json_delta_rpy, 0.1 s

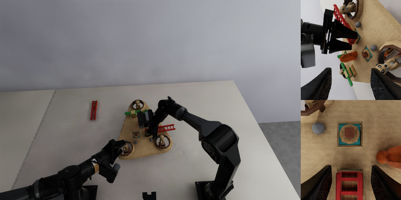R 287 -6 138, -7 44 -90, 99 13 -1, 50. L 162 102 230, 63 -59 -50, -32 39 -86, 50. Camera -96 -35 887, 62 0 -79, -3 -100 -3

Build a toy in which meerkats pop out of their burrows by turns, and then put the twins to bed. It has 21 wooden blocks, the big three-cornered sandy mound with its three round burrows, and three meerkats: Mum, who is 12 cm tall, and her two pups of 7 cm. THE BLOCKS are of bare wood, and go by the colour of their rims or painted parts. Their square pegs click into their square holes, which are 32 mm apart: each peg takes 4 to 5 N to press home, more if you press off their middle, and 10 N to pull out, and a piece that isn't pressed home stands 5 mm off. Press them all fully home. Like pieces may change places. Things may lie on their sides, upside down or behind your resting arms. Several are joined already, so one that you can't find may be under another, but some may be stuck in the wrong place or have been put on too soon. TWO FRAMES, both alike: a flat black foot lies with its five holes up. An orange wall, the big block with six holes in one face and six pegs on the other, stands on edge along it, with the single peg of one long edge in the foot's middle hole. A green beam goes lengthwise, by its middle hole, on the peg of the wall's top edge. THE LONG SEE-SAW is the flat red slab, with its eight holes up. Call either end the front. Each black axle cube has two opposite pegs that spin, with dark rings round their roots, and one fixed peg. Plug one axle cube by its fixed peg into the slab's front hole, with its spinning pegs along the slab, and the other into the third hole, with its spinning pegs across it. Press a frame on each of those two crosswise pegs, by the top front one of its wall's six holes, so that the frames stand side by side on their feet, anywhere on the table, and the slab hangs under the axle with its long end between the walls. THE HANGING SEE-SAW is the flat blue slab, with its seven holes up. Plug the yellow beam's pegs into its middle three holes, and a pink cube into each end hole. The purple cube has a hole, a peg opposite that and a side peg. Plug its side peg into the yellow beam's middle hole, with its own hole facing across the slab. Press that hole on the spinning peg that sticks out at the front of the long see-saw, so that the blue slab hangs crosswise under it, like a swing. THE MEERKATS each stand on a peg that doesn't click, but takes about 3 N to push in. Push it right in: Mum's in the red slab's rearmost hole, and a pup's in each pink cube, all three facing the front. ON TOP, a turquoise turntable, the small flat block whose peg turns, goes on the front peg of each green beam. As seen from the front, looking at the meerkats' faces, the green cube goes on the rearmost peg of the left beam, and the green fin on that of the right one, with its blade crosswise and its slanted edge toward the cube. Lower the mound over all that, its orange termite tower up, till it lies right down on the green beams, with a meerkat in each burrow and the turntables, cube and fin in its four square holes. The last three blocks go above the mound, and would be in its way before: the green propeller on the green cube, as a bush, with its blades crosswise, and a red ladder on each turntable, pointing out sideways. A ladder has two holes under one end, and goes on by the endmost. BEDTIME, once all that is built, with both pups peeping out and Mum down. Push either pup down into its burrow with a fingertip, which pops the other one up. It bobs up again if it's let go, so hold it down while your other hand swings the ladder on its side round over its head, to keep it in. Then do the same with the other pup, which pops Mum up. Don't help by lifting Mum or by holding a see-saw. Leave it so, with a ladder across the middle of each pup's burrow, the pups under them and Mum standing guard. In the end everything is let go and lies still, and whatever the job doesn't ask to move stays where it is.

{"right": {"position": {"x": 4.0, "y": -5.1, "z": 11.8}, "rotation": {"roll": 0.5, "pitch": -1.1, "yaw": -0.5}, "grip": 0.49}, "left": {"position": {"x": 11.0, "y": -1.3, "z": 3.3}, "rotation": {"roll": -0.7, "pitch": 1.9, "yaw": 3.1}, "grip": 0.49}}
